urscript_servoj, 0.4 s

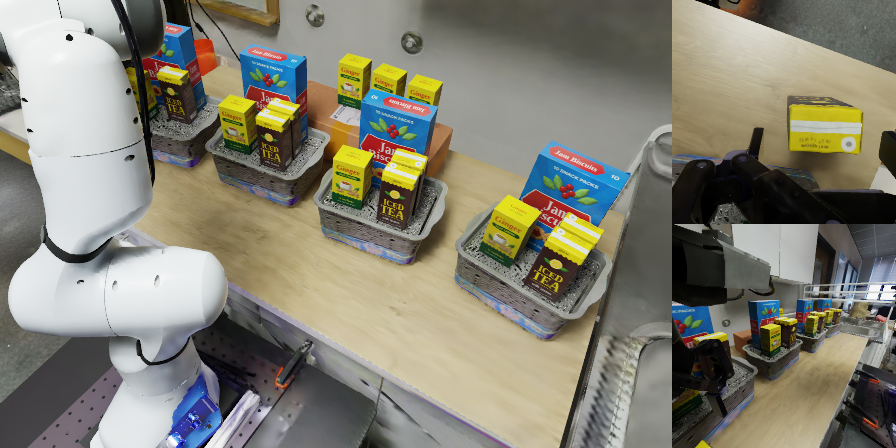R joints 34 21 25 -100 -2 110 41, 314 515 161, -19 -6 -98, -30 95 0, 85. Camera -161 -398 790, 59 34 -73, 52 -85 2
servoj([0.5983, 0.3746, 0.4281, -1.7514, -0.0342, 1.9247, 0.7199])
rq_move(10)

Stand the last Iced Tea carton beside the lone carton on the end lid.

servoj([0.6102, 0.3962, 0.4255, -1.7506, -0.0383, 1.9555, 0.7520])
